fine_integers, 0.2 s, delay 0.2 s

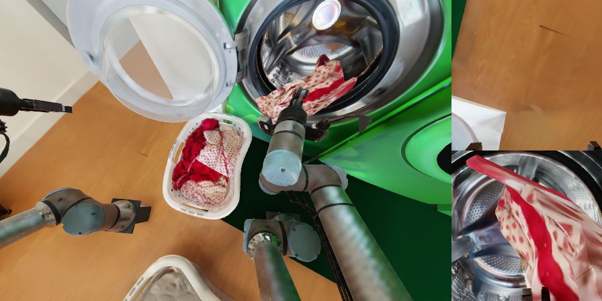R 455 -359 417, 92 -29 -24, -23 7 -97, 9. L 370 470 410, 46 -2 -89, 2 100 -1, 87. Camera 98 -172 806, 35 8 -93, 8 -100 -5
45513,-35899,41662,-12005,16361,-12775,922,37017,47034,40978,197,26578,-241,8724

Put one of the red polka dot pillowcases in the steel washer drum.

60033,-41564,40862,-10992,16906,-13715,2,37018,47033,40983,197,26578,-242,8725
